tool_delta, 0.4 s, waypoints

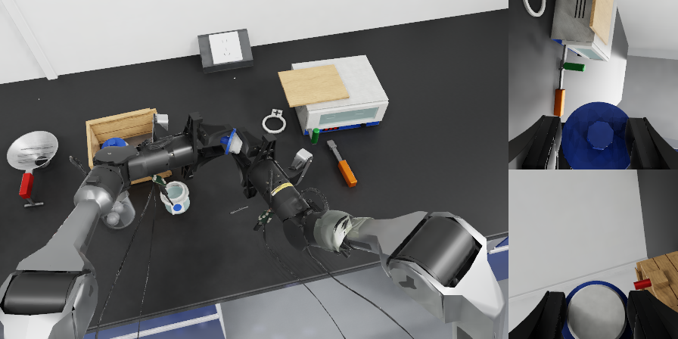R -27 615 483, -54 0 84, -22 97 -14, 39. L -65 611 489, 82 26 50, 22 -96 14, 40. Camera 778, 0 82 57, 100 0 0

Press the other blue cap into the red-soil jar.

R500500500500500500485 L505505499500502501501
